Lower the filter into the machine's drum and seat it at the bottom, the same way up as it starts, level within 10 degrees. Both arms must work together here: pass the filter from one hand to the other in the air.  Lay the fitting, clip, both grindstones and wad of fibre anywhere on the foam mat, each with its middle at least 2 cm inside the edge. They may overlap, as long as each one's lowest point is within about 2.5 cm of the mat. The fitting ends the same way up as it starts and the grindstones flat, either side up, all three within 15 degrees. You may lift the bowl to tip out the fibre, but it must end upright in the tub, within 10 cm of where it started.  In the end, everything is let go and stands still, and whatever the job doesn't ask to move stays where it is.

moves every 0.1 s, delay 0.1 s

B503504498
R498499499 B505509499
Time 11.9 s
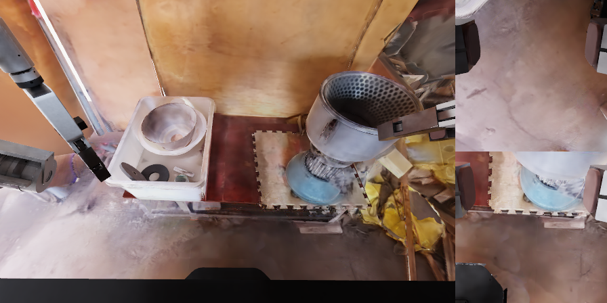C550 R601575326497583556600505498101e664531290 L394629341505600492574491433102e365586313 E500548

R498498499 B508513500
B509516500
B510517501
B510517501
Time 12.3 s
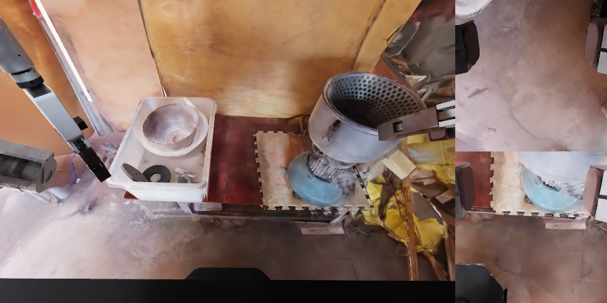C550 R600575326497583556600505498101e664531291 L394629341505600492574491433102e364586314 E500548

B511517501
B511517501
B511517501
B510517501
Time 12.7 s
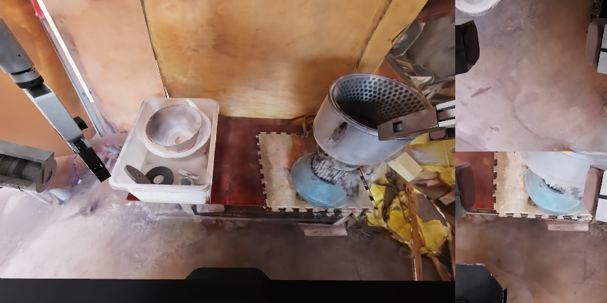C549 R599574329497583556600505499101e663530294 L393627342505600492574491434102e363585314 E500548

B510517501
B510517500
B510517500
B511517501
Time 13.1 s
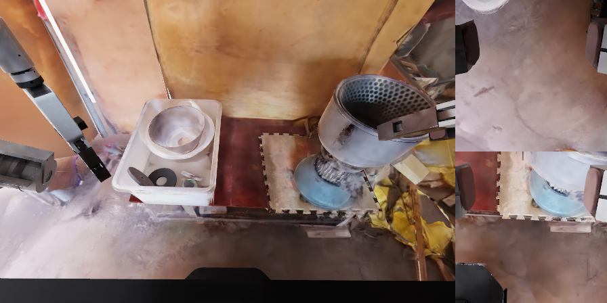C549 R600577330497583556600505499101e664533296 L394630343505600492574491434102e365588315 E500548

B511517501
B511517501
B510517501
B510517501
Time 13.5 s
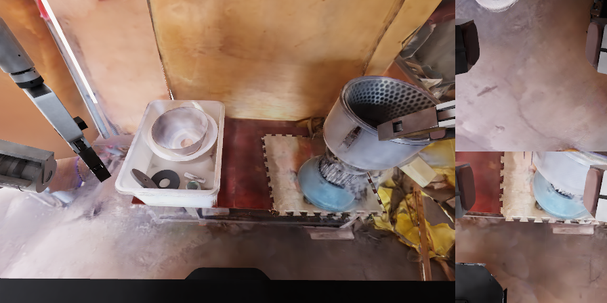C549 R601574332497583556600505499101e665530297 L395628346505600492574491433102e365585318 E500548

B510517501
B510517501
B511517501
B511517501
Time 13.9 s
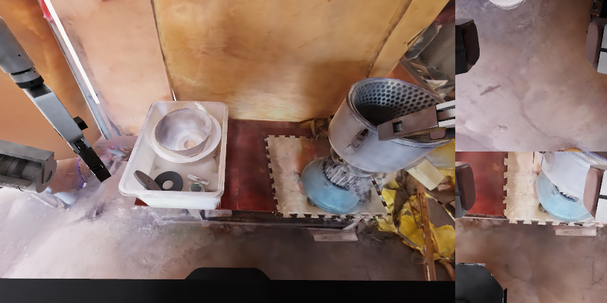C550 R598578331496583556600505500101e663534297 L392632343505600492575491434102e363589314 E500548

B511517501
B510517501
B510517501
B510517501
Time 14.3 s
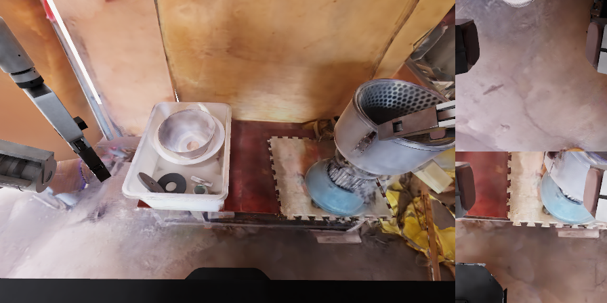C548 R597574329497583556600505498101e661529293 L391627345505600492573491433102e362585317 E500548

B510517501
B511517501
B511517501
B511517501
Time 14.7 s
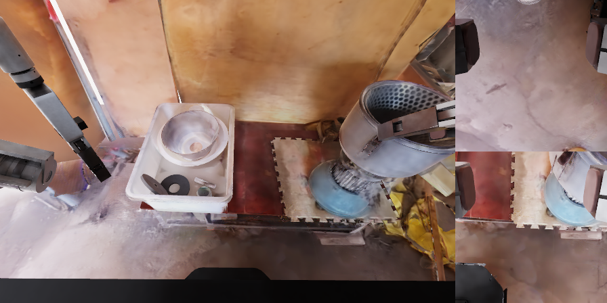C549 R599576327498583556600505496101e662532290 L393630346505600491572491432102e363587319 E500548

B510517501
B510517501
B510517501
B510517501
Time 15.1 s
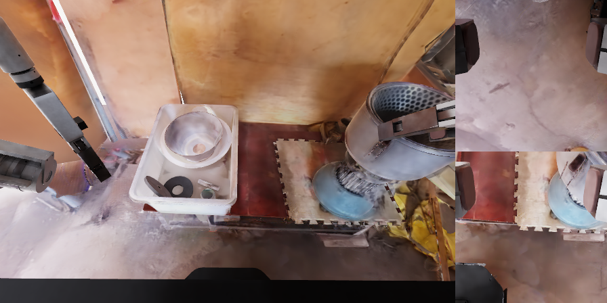C549 R600576328497583556600505499101e664532293 L394630343505600492574491433102e364587315 E500548

B510517501
B510517501
B511517501
B511517501
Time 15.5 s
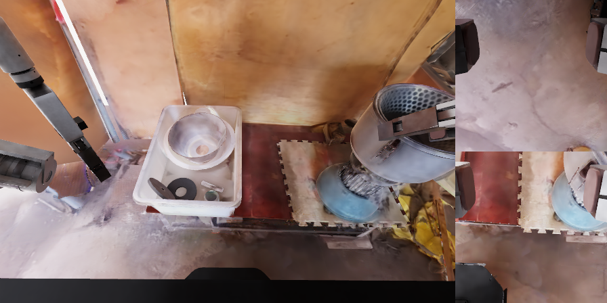C549 R598575328497583556600505498101e662531293 L392629345505600492573491433102e363586317 E500548

B511517501
B510517502
B510517502
B510517501
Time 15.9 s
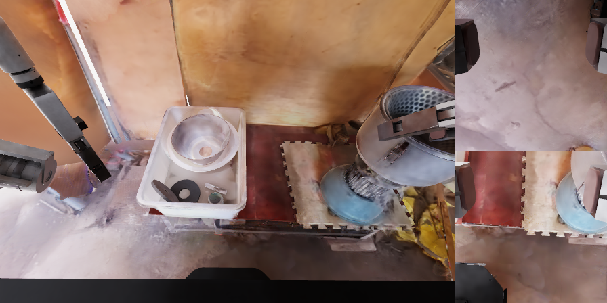C548 R600575330497583556600505499101e664530295 L394628344505600492574491433102e364586316 E500548

B510517501
B511517501
B511517501
B511517501
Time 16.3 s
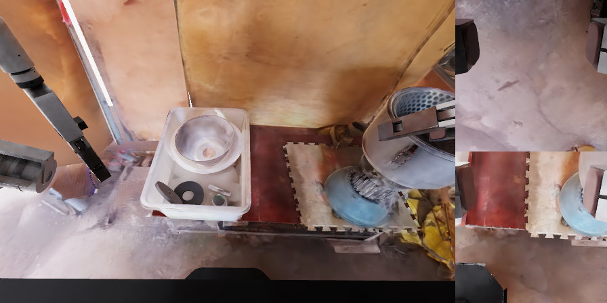C549 R596573326498583556600505497101e659528290 L390626345505600491573491432102e360584317 E500548

B510518501
B510518501
B510518501
B510517501
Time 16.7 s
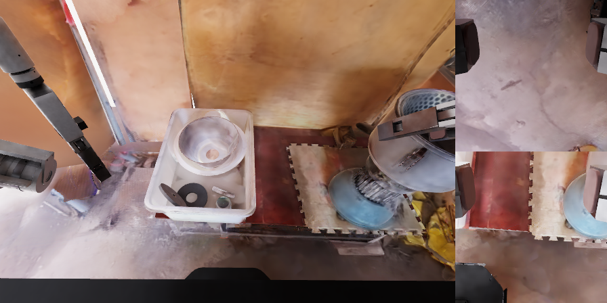C548 R597576334497583556600505498101e661532299 L391630350505600492573491433102e361587322 E500548

B511517501
B511517501
B511517501
B510517501
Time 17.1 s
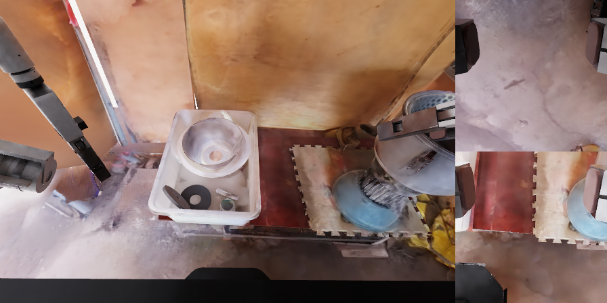C549 R598575328497583556600505498101e661531293 L391628344505600492574491433102e362586316 E500548

B510517501
B510517501
B510517501
B511517501
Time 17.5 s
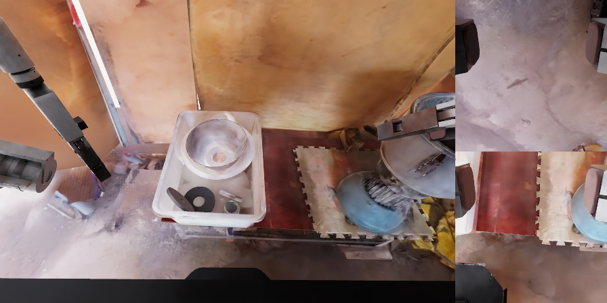C548 R600576331497583556600505499101e664532296 L394629346505600492574491433102e364587318 E500548

B511517501
B511517501
B510517501
B510517501
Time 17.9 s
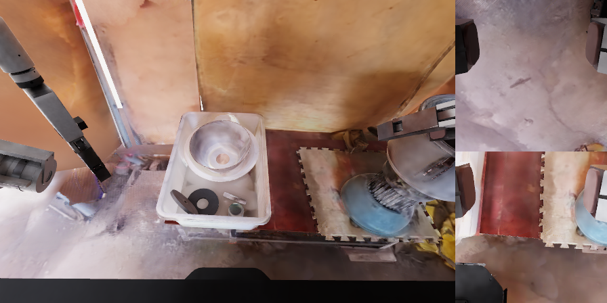C549 R600578330498583556600505497101e664534294 L394632347505600492573491432102e365589320 E500548

B510517501
B510517502
B511517502
B511517501
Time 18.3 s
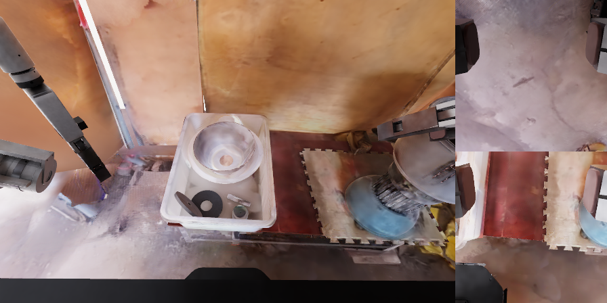C548 R600573330497583556600505498101e664529295 L394627347505600492573491433102e365584319 E500548

B511517501
B510517501
B510517501
B510517501
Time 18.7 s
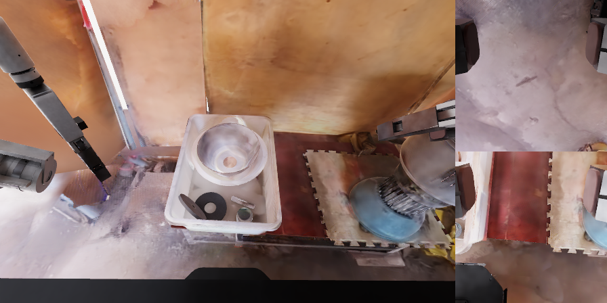C548 R604574332497583556600505499101e668529297 L398627347505600492574491433102e368585319 E500548

B510517501
B511517501
B511517501
B511517501
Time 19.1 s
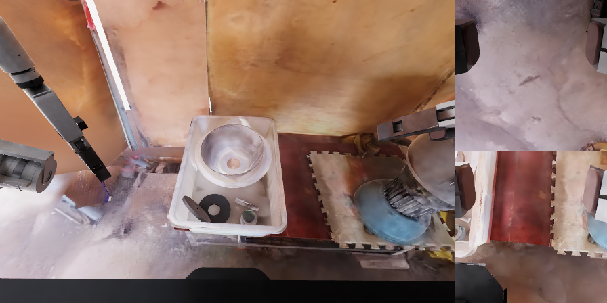C549 R602574330497583556600505498101e666530295 L396628345505600492574491433102e366585317 E500548

B510517501
B510517501
B510517501
B510517501
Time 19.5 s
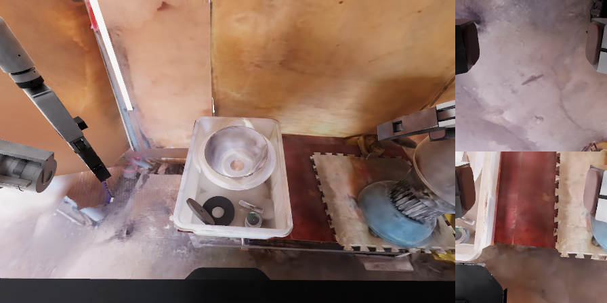C549 R600575331497583556600505499101e664530296 L394628346505600492574491433102e364586318 E500548

B511517501
B511517501
B511517501
B510517502
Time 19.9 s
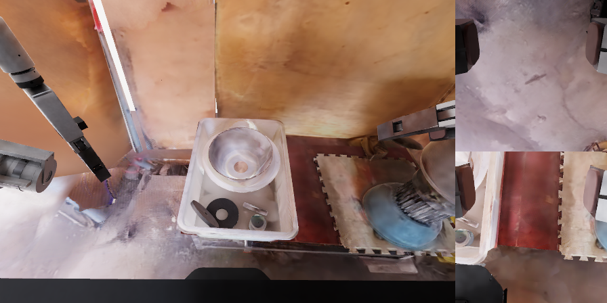C548 R599575331497583556600505498101e663531296 L393628347505600492574491433102e363586319 E500548

B510517502
B510517501
B510517501
B511517501
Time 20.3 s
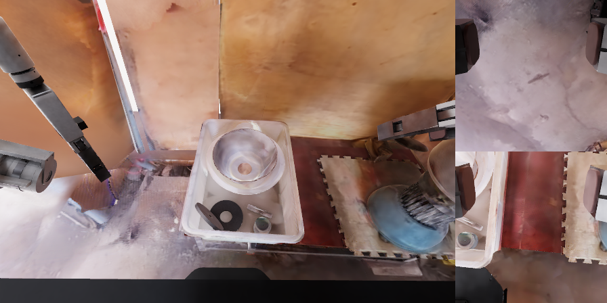C548 R603577332496583556600505500101e667533298 L396630344505600492575491434102e367588316 E500548

B511517501
B511517501
B510517501
B510517501
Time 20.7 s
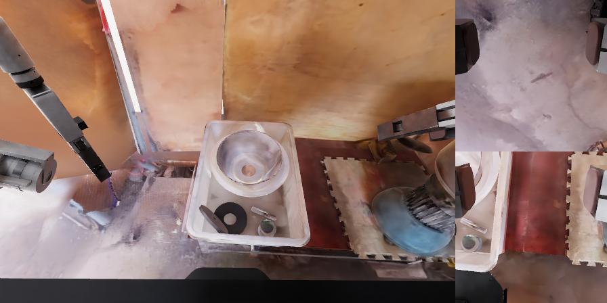C548 R599574330497583556600505498101e662529294 L393627347505600492573491433102e363585319 E500548

B510517501
B508513501
B505509501
B503505501
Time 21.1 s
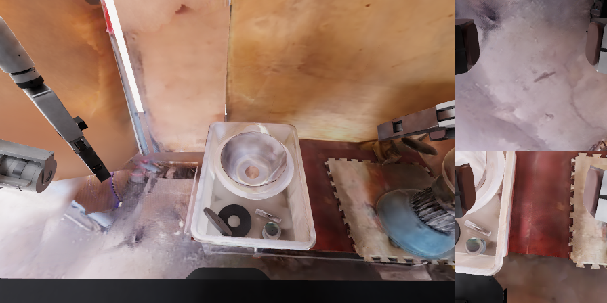C549 R606579331497583556600505499101e670535296 L400632345505600492574491433102e371590317 E500548

hold
hold
E355498
E355498
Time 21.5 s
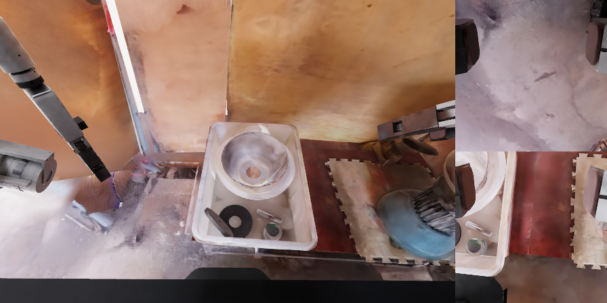C549 R598574328497583556600505498101e662530293 L392628344505600492574491433102e363585316 E496548

E401498
E472499
hold
hold
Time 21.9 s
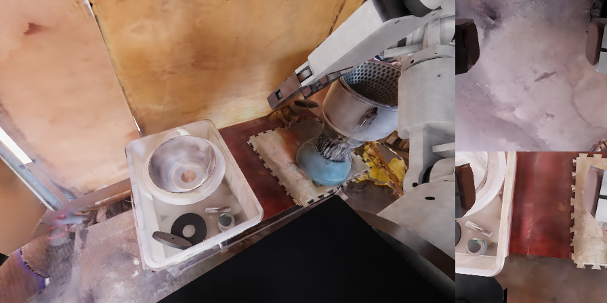C547 R540574368470583548588505547101e613530368 L352628282508600495597491477102e340586244 E471548

L505502506501499499500e501501501
L518508521502495496500e506504505
L535515541503490493500e511508510
L549521558504486490500e517512513
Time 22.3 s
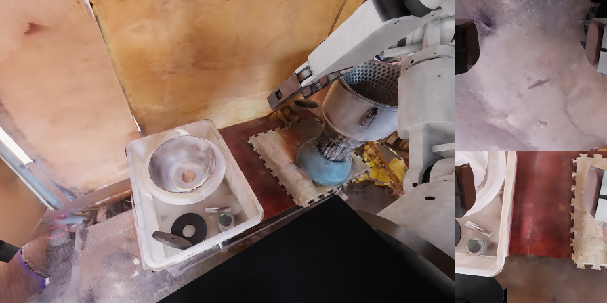C547 R540574368470583548588505547101e613530368 L357630289513599499598487483102e342587245 E471548

L558524570505482489500e521515515
L564525578505480488500e524517516
L565526581505480487500e527517516
L563524582505480487500e528517515
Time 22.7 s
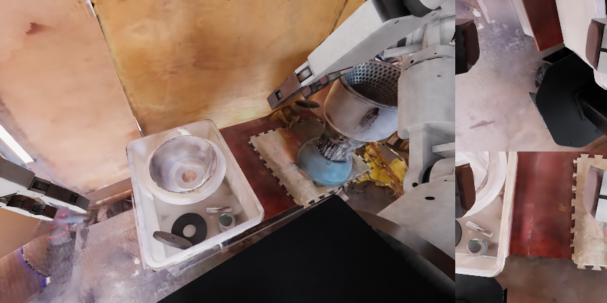C547 R540574368470583548588505547101e613530368 L383640322528595513595470509102e350593251 E471548

L559522575504482489500e528515514
L552519566503484490500e527513512
L543515555503486491500e523512509
L532510540503490494500e517509506
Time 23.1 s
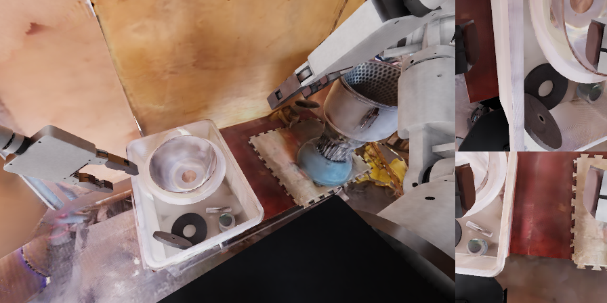C547 R540574368470583548588505547101e613530368 L406649354538588528583454532102e361599257 E471548

L519506522501495497500e510505504
L507502507e504501502
hold
hold
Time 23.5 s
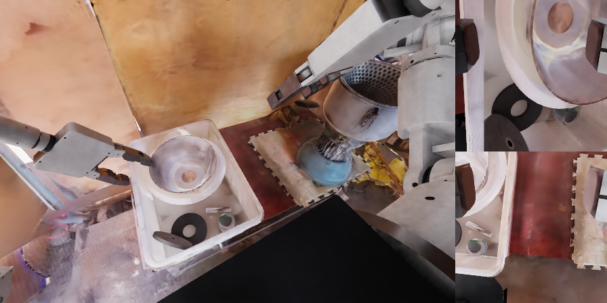C547 R540574368470583548588505547101e613530368 L413651362540586532578450537102e366601258 E471548

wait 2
L503505502500500499471
L507510504500500499471
L508511504
L508511504
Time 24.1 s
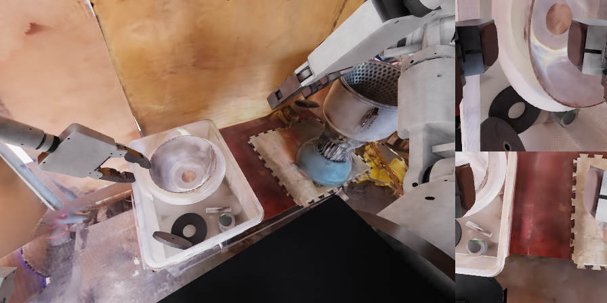C547 R540574368470583548588505547101e613530368 L415653364540586533578449537074e367602258 E471548

L508511504
L508511504
L508511504
L504506502500500500505
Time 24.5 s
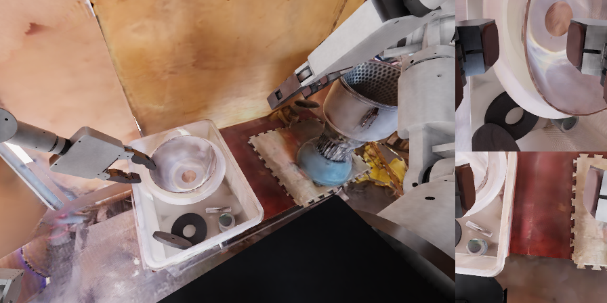C547 R540574368470583548588505547101e613530368 L418658366540586533578449537073e369604258 E471548

L503507502500500500480
L505511504500500500477
L506512504e498501498
L506512504e497501498
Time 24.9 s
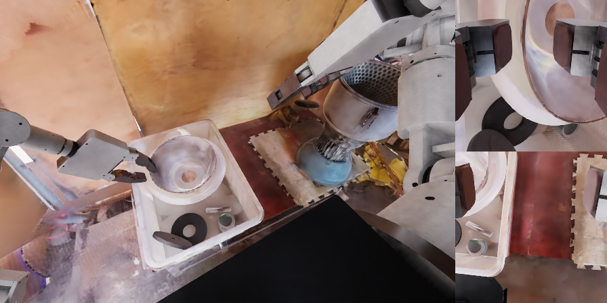C547 R540574368470583548588505547101e613530368 L421662367540585533578449537048e370605258 E471548

L504512504500500501505
L505512503
L506511503
L506511504500500499486
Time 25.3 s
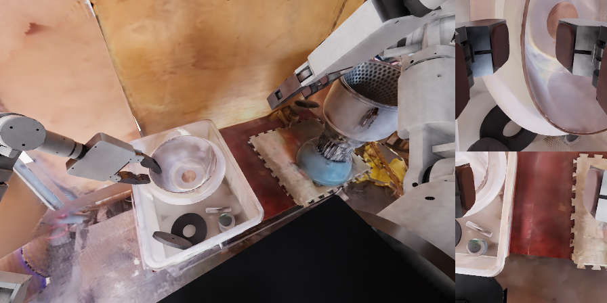C547 R540574368470583548588505547101e613530368 L422667369540586533578450537051e371606258 E471548

L506512504500500499487
L505512504
L505509503500500500496e497498500
L504506502500500500490e495497500
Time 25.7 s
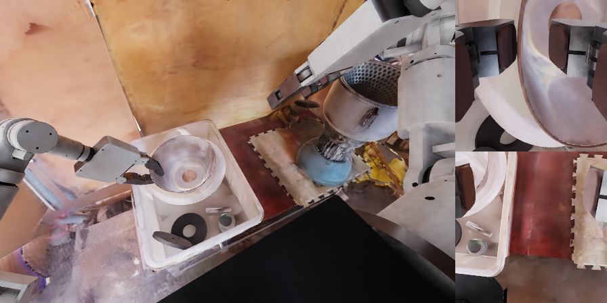C547 R540574368470583548588505547101e613530368 L425671371541585533578449537035e372607258 E471548

L501503500500500501488
L499501500500500501491
hold
hold
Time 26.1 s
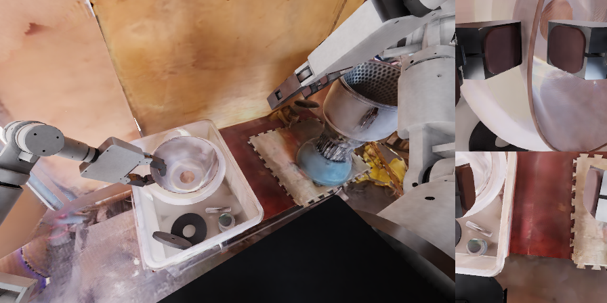C547 R540574368470583548588505547101e613530368 L427673371541585533578449537014e372607258 E471548

hold
hold
hold
hold
